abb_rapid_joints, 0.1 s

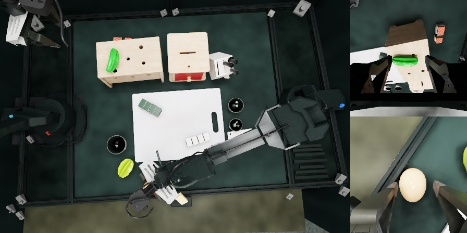R joints 20 42 -22 14 40 -22, -263 118 34, -32 46 -83, 81 58 0, 55. L joints 77 -25 23 -23 92 87, 199 327 245, -7 -38 -92, 98 -21 1, 54. Camera -120 19 734, 14 -1 -99, -6 -100 0
T_ROB_R: MoveAbsJ [19.8,41.7,-22.3,14.4,40.4,-21.9], vmax, fine, tool0;
T_ROB_R: g_MoveTo 54.8;
T_ROB_L: MoveAbsJ [77.3,-25.2,22.6,-22.7,91.8,86.7], vmax, fine, tool0;
T_ROB_L: g_MoveTo 54.4;

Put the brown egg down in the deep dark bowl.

T_ROB_R: MoveAbsJ [20.2,42.4,-22.4,14.6,39.4,-22.5], vmax, fine, tool0;
T_ROB_R: g_MoveTo 55.2;
T_ROB_L: g_MoveTo 54.9;
